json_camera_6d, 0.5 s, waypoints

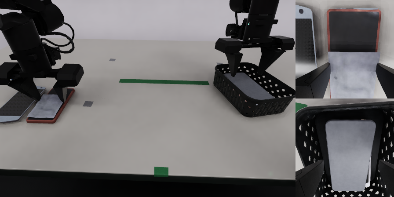R 277 -75 501, 2 88 47, 99 -8 12, 79. L -251 -1 465, -1 75 66, 100 3 -1, 63. Camera 302, 1 -81 -59
{"right": {"position": [0.277, -0.075, 0.501], "rotation": [-0.146, -0.463, 0.874, 0.989, -0.083, 0.122], "gripper": 0.079}, "left": {"position": [-0.251, -0.001, 0.465], "rotation": [0.025, -0.659, 0.751, 1.000, 0.026, -0.011], "gripper": 0.063}}

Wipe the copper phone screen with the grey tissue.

{"right": {"position": [0.277, -0.074, 0.502], "rotation": [-0.148, -0.465, 0.873, 0.989, -0.083, 0.123], "gripper": 0.080}, "left": {"position": [-0.249, -0.040, 0.516], "rotation": [0.026, -0.744, 0.667, 1.000, 0.027, -0.008], "gripper": 0.058}}
